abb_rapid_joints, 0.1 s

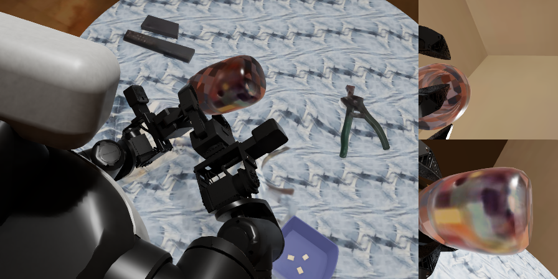R joints 15 -21 13 -134 -78 27 -19, 427 -12 240, 76 61 -22, 19 -53 -82, 90. L joints -8 10 -34 -75 85 -4 -57, 463 -38 235, 56 -56 61, -66 15 74, 39. Camera -34 -266 967, 44 23 -87, 45 -89 0
T_ROB_R: MoveAbsJ [14.8,-21.0,13.4,-133.6,-78.4,26.6,-18.8], vmax, fine, tool0;
T_ROB_R: g_MoveTo 89.9;
T_ROB_L: MoveAbsJ [-7.9,10.0,-34.2,-74.6,84.6,-3.9,-57.4], vmax, fine, tool0;
T_ROB_L: g_MoveTo 39.4;

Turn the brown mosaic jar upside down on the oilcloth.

T_ROB_R: MoveAbsJ [14.9,-21.0,13.3,-133.7,-78.3,26.4,-18.3], vmax, fine, tool0;
T_ROB_R: g_MoveTo 73.6;
T_ROB_L: MoveAbsJ [-6.7,11.0,-34.1,-75.4,84.7,-3.9,-57.4], vmax, fine, tool0;
T_ROB_L: g_MoveTo 40.3;
